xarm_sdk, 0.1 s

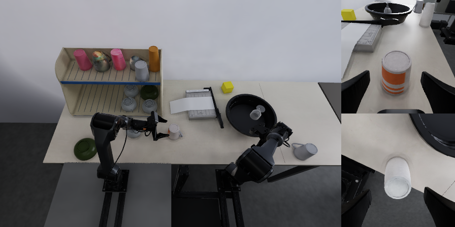R 129 -453 155, 0 0 -100, 48 -88 0, 88. L 273 39 99, 10 -89 -44, -99 -11 -1, 86. Camera -181 33 1017, 52 -2 -86, -1 -100 2
right.set_servo_cartesian([128.9, -452.8, 155.1, -179.9, -0.3, 28.5])
right.set_gripper_position(752)
left.set_servo_cartesian([273.2, 38.9, 99.2, -179.2, -63.9, -84.4])
left.set_gripper_position(733)

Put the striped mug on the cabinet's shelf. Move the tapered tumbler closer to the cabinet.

right.set_servo_cartesian([129.6, -453.8, 147.5, -179.9, -0.2, 28.5])
right.set_gripper_position(760)
left.set_servo_cartesian([273.9, 32.6, 94.5, -179.3, -63.9, -84.4])
left.set_gripper_position(731)
